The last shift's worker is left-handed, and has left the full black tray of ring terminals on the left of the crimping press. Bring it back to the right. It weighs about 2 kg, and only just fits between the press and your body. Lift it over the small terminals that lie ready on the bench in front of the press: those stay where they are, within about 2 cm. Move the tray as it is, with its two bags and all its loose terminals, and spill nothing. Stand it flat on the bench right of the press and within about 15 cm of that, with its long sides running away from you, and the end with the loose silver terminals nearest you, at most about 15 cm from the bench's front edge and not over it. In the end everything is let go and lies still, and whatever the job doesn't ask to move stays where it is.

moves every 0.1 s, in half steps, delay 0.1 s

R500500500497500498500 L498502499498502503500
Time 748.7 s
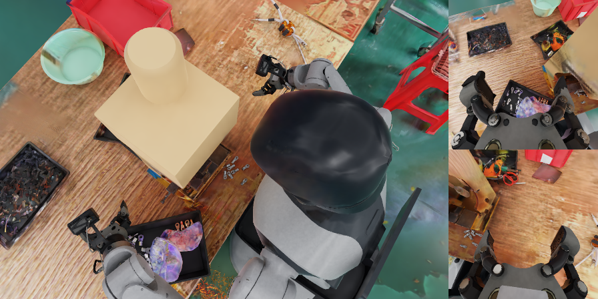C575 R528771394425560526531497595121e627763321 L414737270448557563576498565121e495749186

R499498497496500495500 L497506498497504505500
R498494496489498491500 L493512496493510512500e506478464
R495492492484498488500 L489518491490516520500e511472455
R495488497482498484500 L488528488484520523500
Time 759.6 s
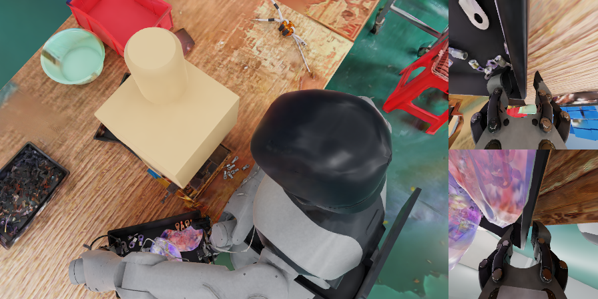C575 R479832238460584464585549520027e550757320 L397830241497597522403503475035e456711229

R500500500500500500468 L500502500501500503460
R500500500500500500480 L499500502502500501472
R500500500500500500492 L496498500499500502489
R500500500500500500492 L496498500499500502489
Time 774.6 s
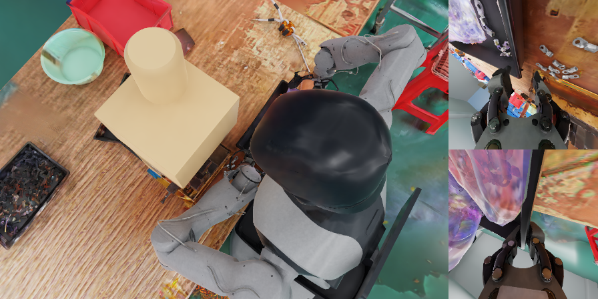C575 R596827389499588453552540575009e632706383 L529818326512583555451553430040e467730245

R531494561509488494492 L471476447
R528492573511484493493 L472478450
R516492559510488495493 L481484463
R508492561510486495493 L482484464
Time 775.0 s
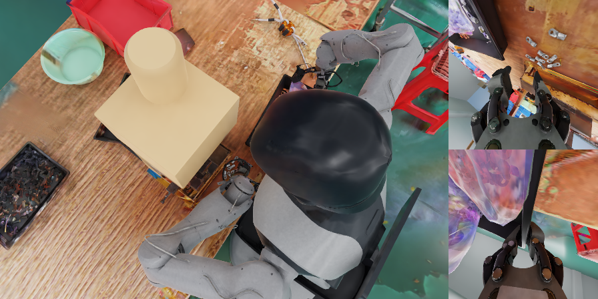C575 R602826400507591459546534582008e630706384 L523814317511583555451553430040e461725236

R503492569512482496494 L480482460
R502492567512484496494 L482484464
R491494565509484496494 L486486468
R483498571509482496494 L487486471
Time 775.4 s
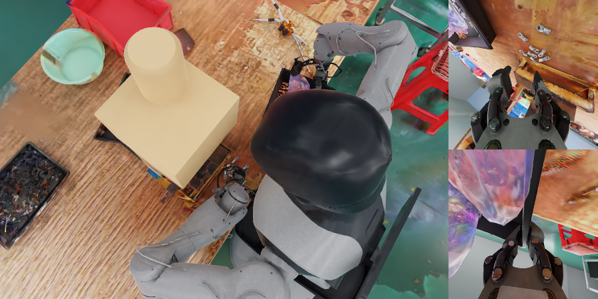C575 R601825411513593465536529589007e625706387 L519810310511583555451553430040e459721229

R484500565509484496495 L489490475
R481500559508484495495 L494494482
R473502563508480495495 L498496487
R473502556508482495495e459520510 L499496490
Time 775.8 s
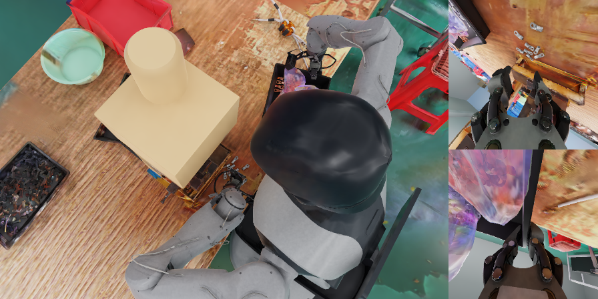C575 R596825422518594471524524594006e615707391 L516809306511583555451553430040e457718225

R466500552509482496496e463522508 L501498494
R461502553508482498496 L504500498
R463500550508484498496 L505500499
R457500549511482497496 L505500499
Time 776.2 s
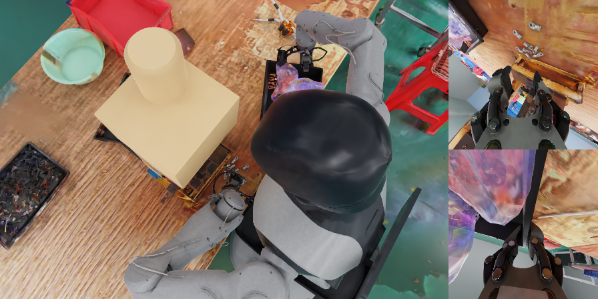C575 R587825430523595478510520597006e604711393 L516808306511583555451553430040e457717224

R449500549511480497496 L505500499
R454500542510484499496 L504500498
R448500539513484498496
R441502539514480499496
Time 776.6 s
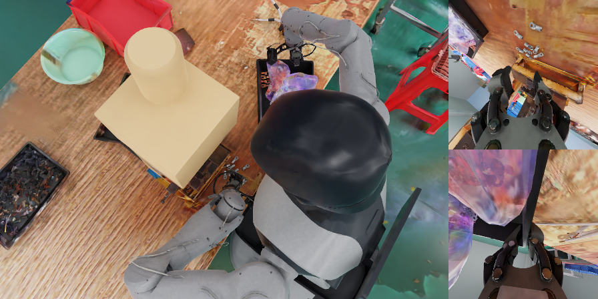C575 R579826436526595485499516599006e596713393 L516808306512583555452553430040e457718224

R446500535513482501496e473512498
R445500530513484501495e478510498
R439502528515482502495
R442502526512484503494
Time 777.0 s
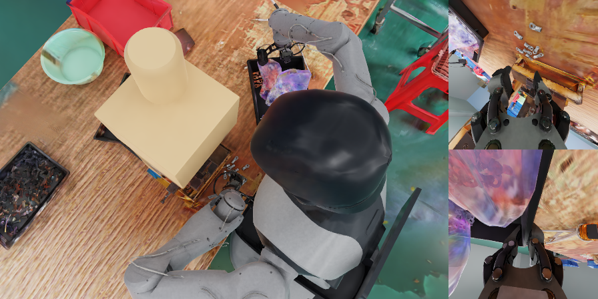C575 R568827440527596497484508598008e590715393 L516808306512583555452553430040e457718224

R438500521512484503494
R429500520514480504493
R436500517511482504493
R434500509510484503492
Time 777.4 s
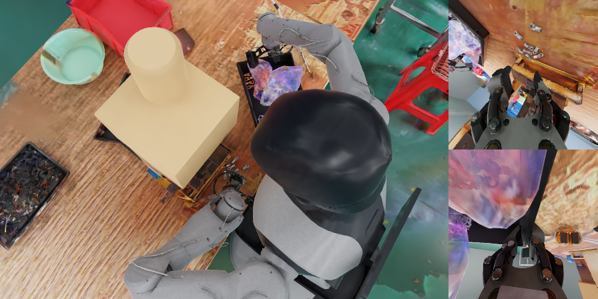C575 R555828442525597507470501595010e582716392 L516808306512583555452553430040e457718224

R429500509510482503492
R435500507507482504492
R433500502507482504491
R431500498508480502491
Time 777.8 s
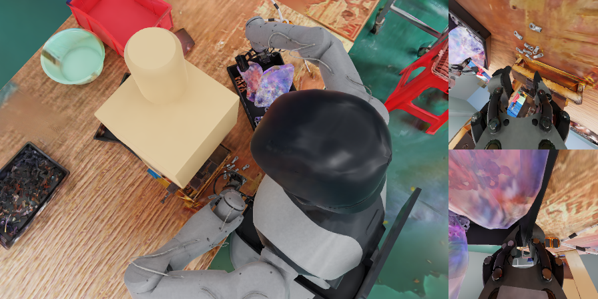C575 R545828442522597513459497591010e577717390 L516808306512583555452553430040e457718224

R437498497506482501491
R435498491505482503491
R432500489505480503491
R439500489505484503491
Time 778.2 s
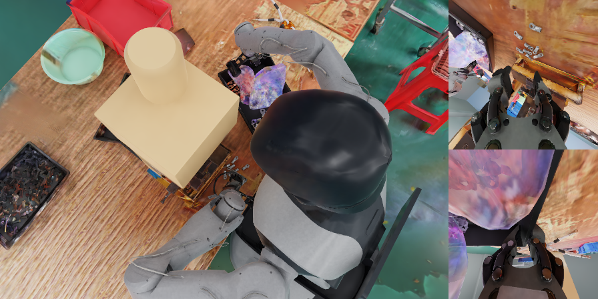C575 R533829439519596518447495584011e571718388 L516808306512583555452553430040e457718224

R437502481502482504490
R436502475502480501490
R443502478502484501490
R444504473502484501490
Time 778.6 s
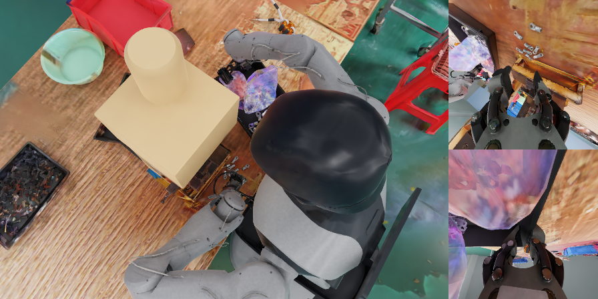C575 R522830432517597520437495577011e565719386 L516808306512583555452553430040e457718224

R442504468502482501490
R449502469502484501490
R453504465500486500490
R458502465500486500490
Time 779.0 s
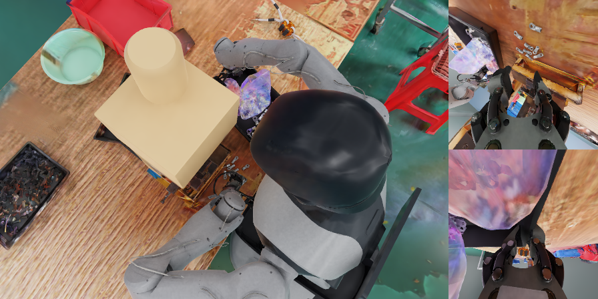C575 R514831425515597521429496570011e560719383 L516808306512583555452553430040e457718224

R461502467502486501490
R473500479502490501490
R476500481502492501490
R477502479499492502490
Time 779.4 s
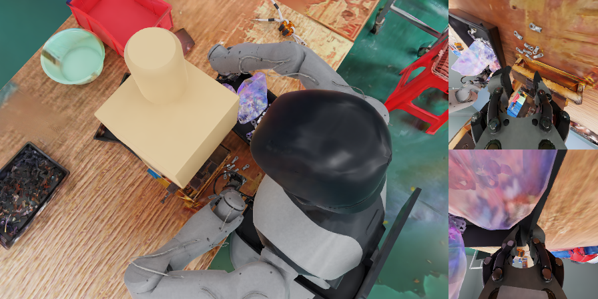C575 R509831420514596522424496565011e557719382 L516808306512583555452553430040e457718224

R479502480499492502490
R483502482
R483502485501496503490
R486504485501496503490
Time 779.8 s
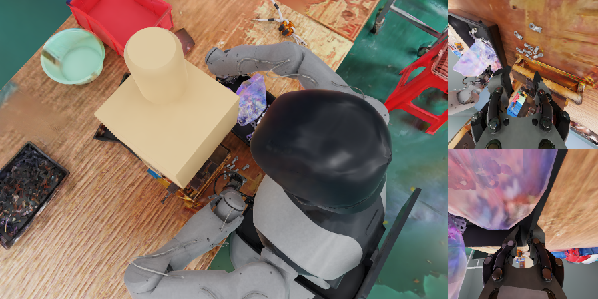C575 R507831417514596523422496562011e556719381 L516808306512583555452553430040e457718224

R486504485
R486504485499496502490
R485504482
R488504486
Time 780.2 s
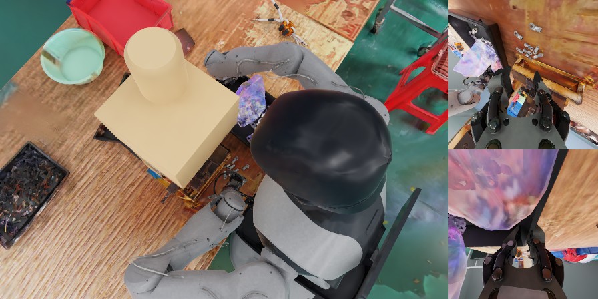C575 R506831416514596524420496561011e556719381 L516808306512583555452553430040e457718224

R490504489
R492504490
R492504490
R492504490
R492504490
R492504490
R492504490
R492504490
R496502495498498503522
R502500501498498503522
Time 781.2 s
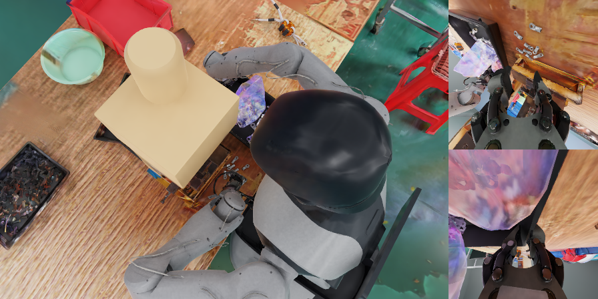C575 R506831415513596523420496560014e556718381 L516808306512583555452553430040e457718224

R503484507499500502517
R504468512
R502452513
R503440514
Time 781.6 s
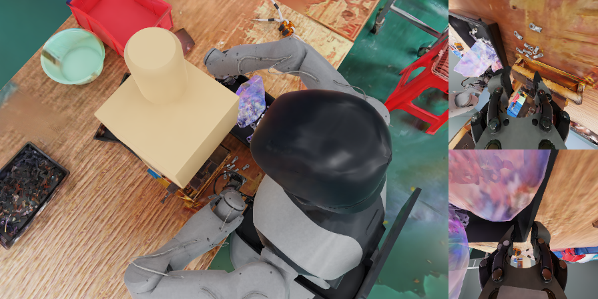C575 R506826415513597522420497560031e559714384 L516808306512583555452553430040e457718224

R513442529
R523452539
R533460550
R538462553
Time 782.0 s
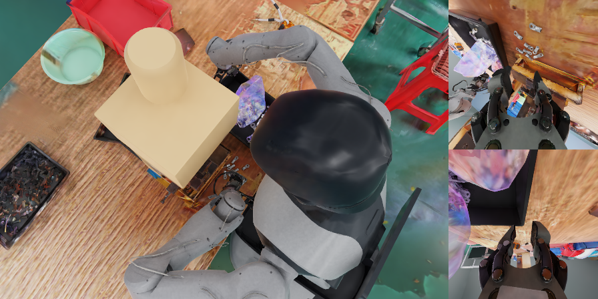C575 R511814423512597522420497560031e565706388 L516808306512583555452553430040e457718224

R538464553
R539464552e523468512
R530474539e515472507
R521480531
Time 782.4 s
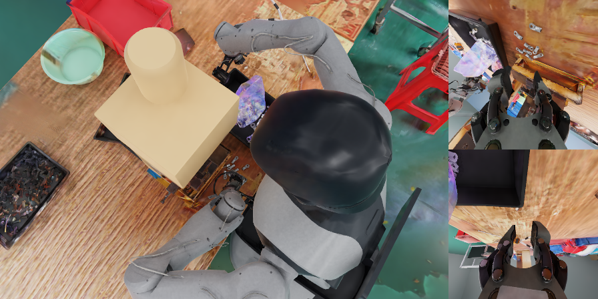C575 R517808431512597522420496560031e569702390 L516808306512583555452553430040e457718224

R510492515
R505498508
R502502504
R502502504
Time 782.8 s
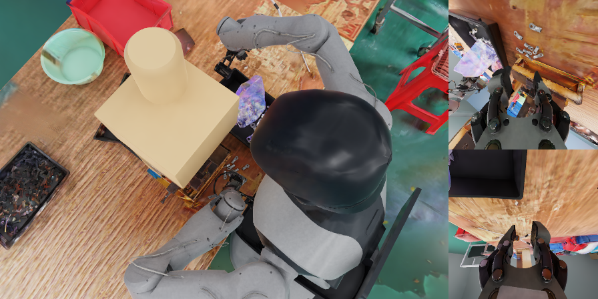C575 R518807432512597522420496560031e570701391 L516808306512583555452553430040e457718224

R502502504
R502502504
R501502503
hold
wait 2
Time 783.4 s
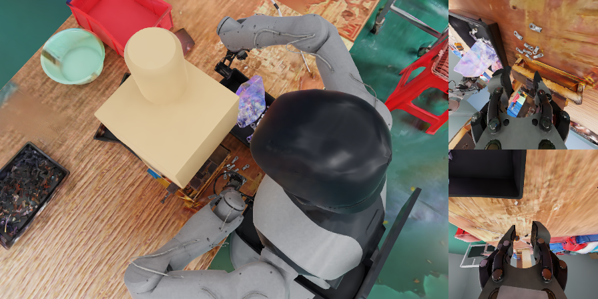C575 R518807432512597522420496560031e570701391 L516808306512583555452553430040e457718224

hold
hold
hold
hold
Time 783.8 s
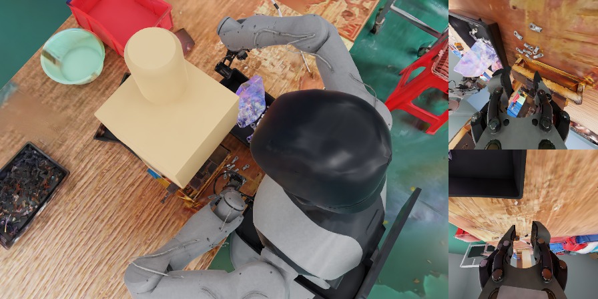C575 R518807432512597522420496560031e570701391 L516808306512583555452553430040e457718224

hold
hold
hold
hold
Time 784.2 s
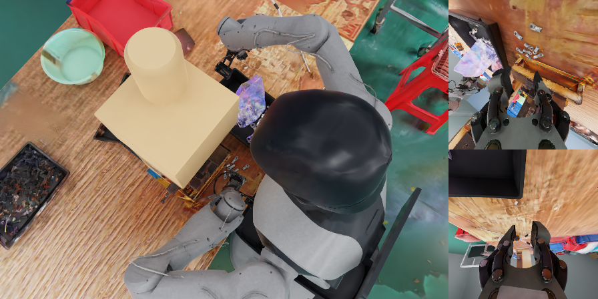C575 R518807433512597522420496560031e570701391 L516808306512583555452553430040e457718224

hold
hold
hold
hold
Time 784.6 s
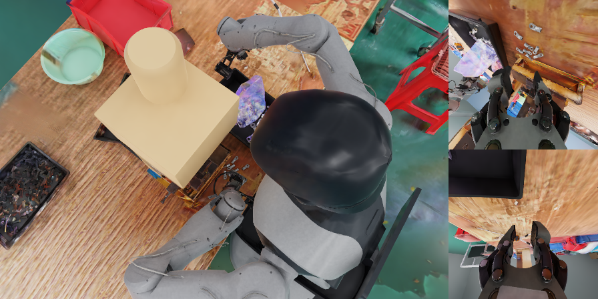C575 R518807433512597522420496560031e570701391 L516808306512583555452553430040e457718224

done
